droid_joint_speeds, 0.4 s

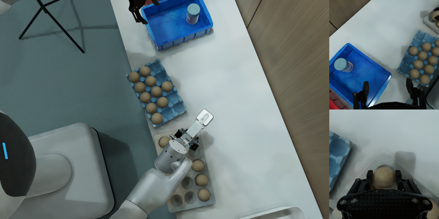R joints 72 18 -89 -56 85 48 -7, 610 -48 75, 40 27 -87, 57 -82 1, 39. L joints -59 54 40 -64 -17 42 -70, 582 363 262, 46 -45 -77, -71 -71 0, 71. Camera 470 -191 1230, 7 22 -97, 96 -29 0

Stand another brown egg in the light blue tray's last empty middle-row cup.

[0.17, -0.15, -0.01, -0.26, -0.02, 0.19, 0.09, 0.52, 0.00, 0.00, 0.00, 0.00, 0.00, 0.00, 0.00, 0.00]
